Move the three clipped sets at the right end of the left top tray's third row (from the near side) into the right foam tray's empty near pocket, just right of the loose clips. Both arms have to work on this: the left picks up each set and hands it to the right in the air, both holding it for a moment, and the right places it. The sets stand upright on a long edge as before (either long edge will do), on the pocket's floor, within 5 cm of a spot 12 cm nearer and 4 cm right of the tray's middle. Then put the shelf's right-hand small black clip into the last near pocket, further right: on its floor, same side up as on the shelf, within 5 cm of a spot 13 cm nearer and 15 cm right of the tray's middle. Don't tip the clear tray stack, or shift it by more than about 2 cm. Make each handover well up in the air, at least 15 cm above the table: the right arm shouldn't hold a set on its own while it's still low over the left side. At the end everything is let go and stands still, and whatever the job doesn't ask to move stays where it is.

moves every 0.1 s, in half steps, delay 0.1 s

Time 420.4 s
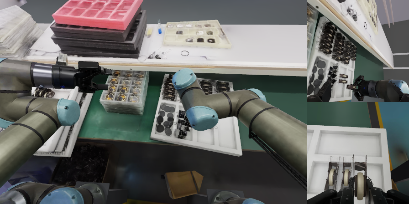C558 R561658315553584489481499402021 L457600338587542527544410501088

R521546492499504487490
R509538495
R499518498
R500508500
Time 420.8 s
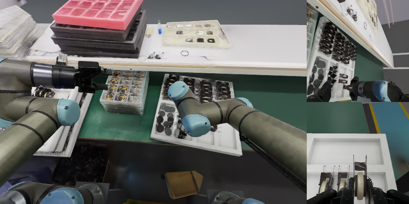C558 R564666314558581487479500402021 L457600338587542527544410501088

hold
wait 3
R502512499
R502524499
R503538498
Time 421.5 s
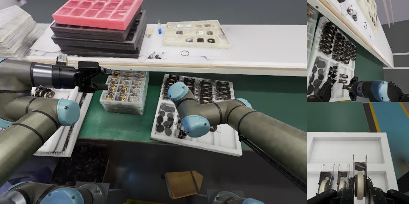C558 R564667314558581488479500402021 L457600338587542527544410501088

R502540499
R502540499
R501536497
R501530497
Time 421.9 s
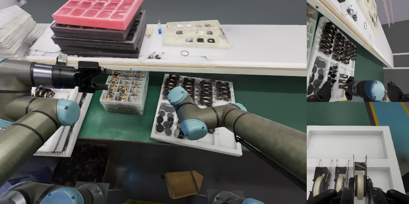C558 R564674314558581488479500402021 L457600338587542527544410501088

R501524497
R500514500
R500506500
R501500497500498500514
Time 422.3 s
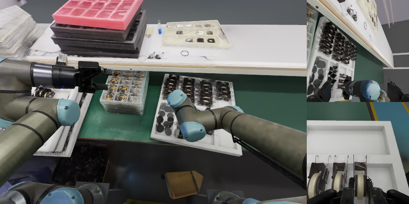C558 R564677314558581487479500402021 L457600338587542527544410501088

R500498496500498500509
R500498496500500500509
hold
hold
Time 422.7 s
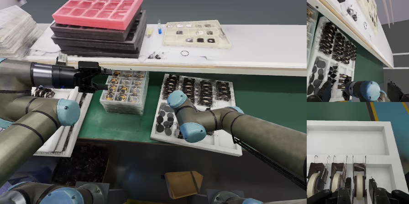C558 R564677314558581488479500402029 L457600338587542527544410501088

hold
hold
R500486500
R500472500
R500440500
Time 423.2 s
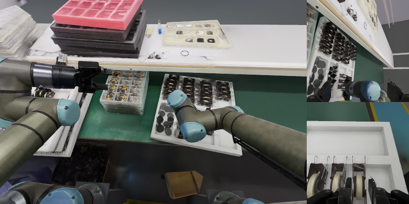C558 R564674314558581487479499402029 L457600338587542527544410501088

R498420501
R484396517503498505500
R469386533503498510500
R445394559503496517500
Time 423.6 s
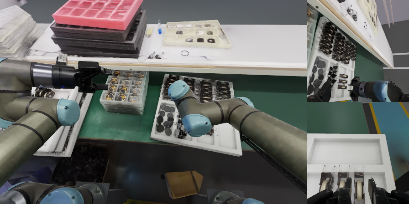C558 R561658316555582489480500402029 L457600338587542527544410501088

R431408575503496520500
R421422586504496521506
R419422587504496521506
R419424587505496523508
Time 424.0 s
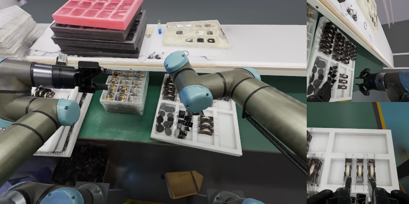C558 R548641331545589492482500402035 L457600338587542527544410501088

R419424587505496523500
R419424587505496523505
R420424588504496521500
R420426588502496522505
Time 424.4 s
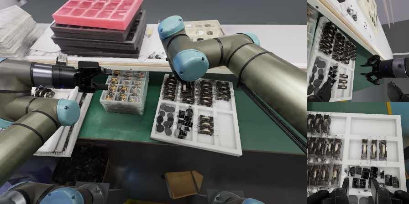C558 R533627347531595496485501401040 L457600338587542527544410501088

R419426587502496522500
R418432592503496524505
R418438597505496523500
R420456607504498521500
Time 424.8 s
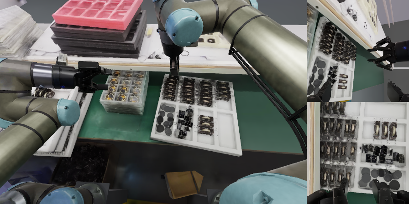C558 R516612367515599499487501401045 L457600338587542527544410501088

R422468611503498520500
R431488610500498516500
R437496604499498514500
R449504585500500512500
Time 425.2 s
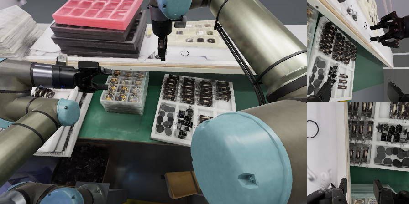C558 R505609385506600500488500401045 L457600338587542527544410501088

R457502571499500510500
R473504547500500507500
R480504536
R492504514
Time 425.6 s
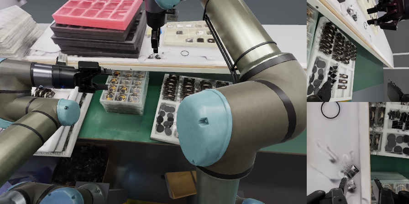C558 R499609395500600500488500401045 L457600338587542527544410501088

R497502507
hold
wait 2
R500504500500494500500
R501506502500488500500
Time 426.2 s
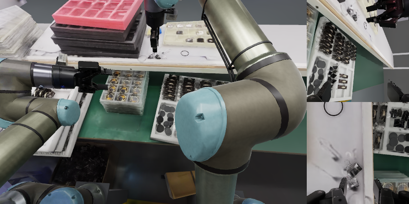C558 R499610396500600500490500401045 L457600338587542527544410501088

R505512504500472500500
R509512506500462500500
R512520509500448500500
R514522512501442502500
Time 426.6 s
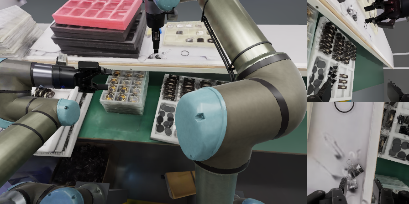C558 R500612397500600500511500401045 L457600338587542527544410501088

R514526512500438500500
R514522512500438500500
R512520509500446500500
R512522509500454500500
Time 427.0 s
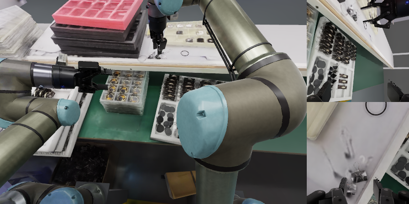C558 R502616399500600500548500412045 L457600338587542527544410501088

R508522505500470500500
R506522506500478500500
R504526502500490500500
R502524503
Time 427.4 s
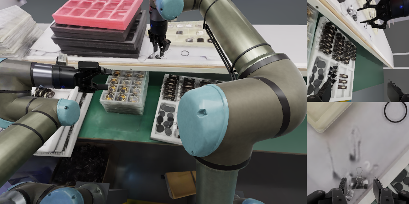C558 R503620399500600500562500421045 L457600338587542527544410501088

R501516502
hold
R503500501500500500460
R501500502500500500460
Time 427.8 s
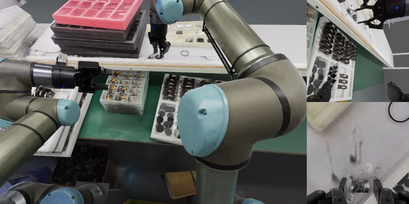C558 R503622399500600500562500421045 L457600338587542527544410501088

R501500502500500500460
R501500502500502500471
R500500500500502500471
R500500500500500500471
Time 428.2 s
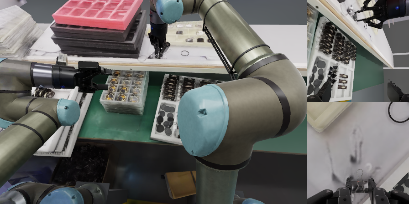C558 R503622400500600500561500421029 L457600338587542527544410501088

R500500500
R500486500
R500472500
R507444493
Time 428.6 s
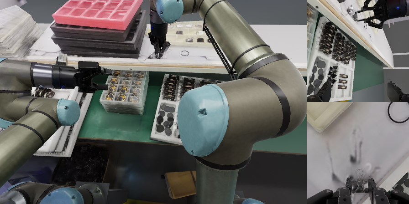C558 R503619399500600500562500421029 L457600338587542527544410501088

R514426484
R545442447
R570468415
R592496390
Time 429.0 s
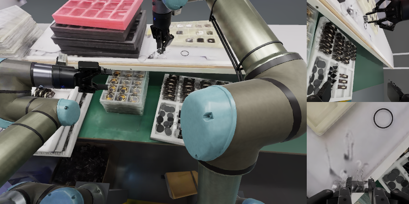C558 R510611391500600499561500421029 L457600338587542527544410501088

R592500393500502500490
R594516396500508500490
R596528400500514500490
R596548408503524501490
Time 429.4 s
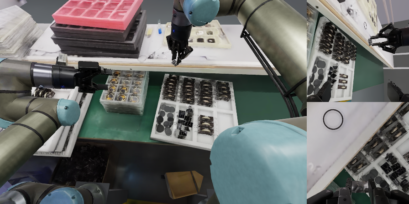C558 R527614372500600499558499419029 L457600338587542527544410501088

R595560414503528501490
R593570422500534500490
R591572423500534500490
R592574425500536500490
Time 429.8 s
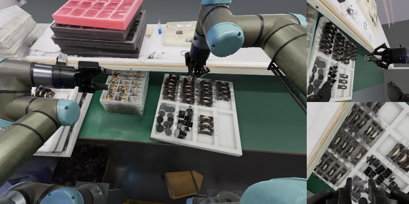C558 R545626357500600499541499409029 L457600338587542527544410501088

R594574424502536499490
R594574424500536500490
R594576424500536500490
R592574425500536500490
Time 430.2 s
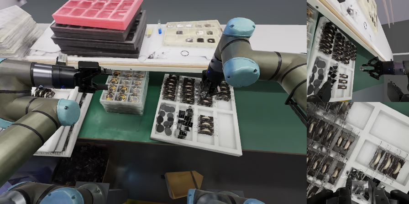C558 R562641343500600499519499402029 L457600338587542527544410501088

R592576425502536499490
R592574425502536499490
R594576424502534499490
R589576427500534500490
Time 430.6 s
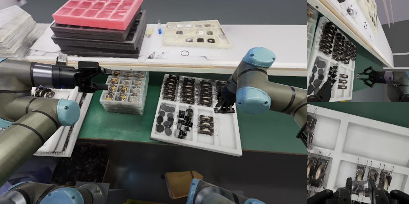C558 R579655329500600500496500400029 L457600338587542527544410501088

R586580429500532500490
R560584452500524500490
R536586471500514500490
R511574491
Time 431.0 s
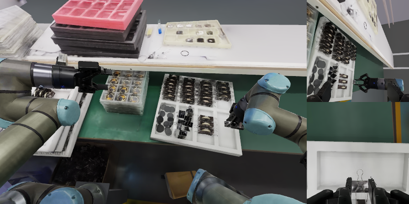C558 R591670319500600500480500402029 L457600338587542527544410501088

R504560495
R500542500
R500532500
R500516500
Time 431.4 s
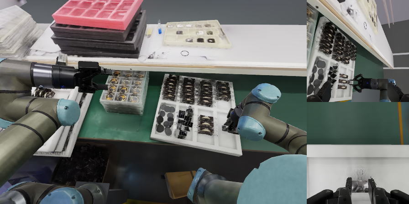C558 R592679318500600500479500402029 L457600338587542527544410501088

R500506500
hold
hold
R500500500500500500517
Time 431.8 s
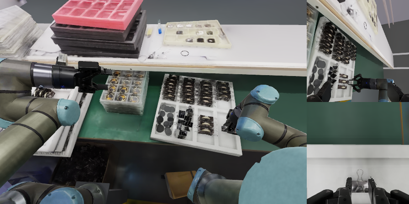C558 R592680318500600499479499402029 L457600338587542527544410501088

R500498500500500500517
R500498500500500500517
R500498500500500500512
R500486500
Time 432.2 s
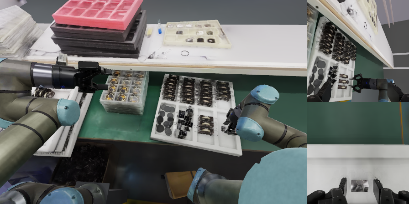C558 R592680318500600499479499402045 L457600338587542527544410501088

R500472500
R500446500
R501432502
R501414502
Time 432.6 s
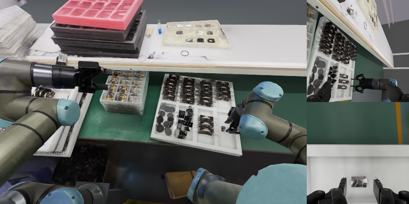C558 R592672318500600499479499402046 L457600338587542527544410501088

R500408500
R500416500
R500430500
R500454500
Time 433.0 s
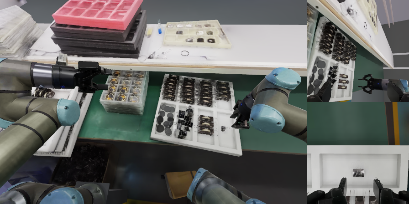C558 R592657318500600499479499402046 L457600338587542527544410501088

R500466500
R500484500
R500492500
hold
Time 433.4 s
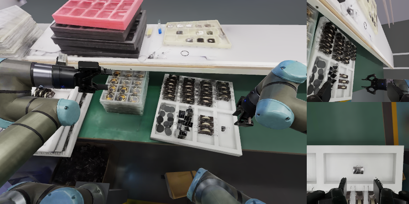C558 R592653318500600499479499402046 L457600338587542527544410501088

hold
hold
hold
hold
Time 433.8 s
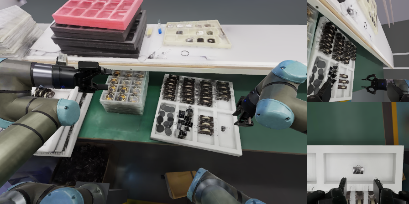C558 R592653318500600500479499402046 L457600338587542527544410501088

hold
hold
hold
hold
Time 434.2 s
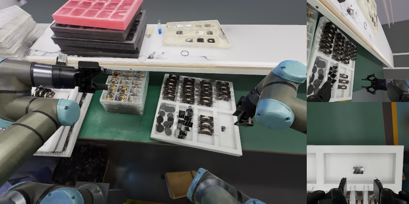C558 R592653318500600499479499402046 L457600338587542527544410501088

hold
hold
hold
